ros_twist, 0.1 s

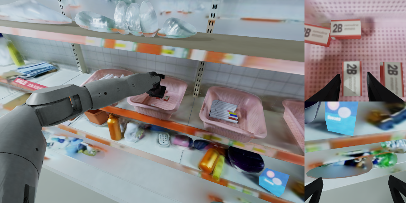R 600 -278 -201, 79 -8 -61, 1 -99 14, 89. L 771 482 23, 57 14 -81, 23 -97 -1, 36. Base. Head 33 36. Camera 112 80 546, 66 45 -59, 57 -82 1

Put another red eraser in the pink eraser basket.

right_twist: {linear: {x: 0.000, y: 0.000, z: 0.000}, angular: {x: 0.00, y: 0.00, z: 0.00}}
right_gripper: {position: 0.089}
left_twist: {linear: {x: 0.000, y: 0.005, z: -0.001}, angular: {x: 0.00, y: 0.00, z: 0.00}}
left_gripper: {position: 0.036}
cmd_vel: {linear: {x: 0.000, y: 0.000}, angular: {z: 0.00}}
head: {pan: 0.00, tilt: 0.00}
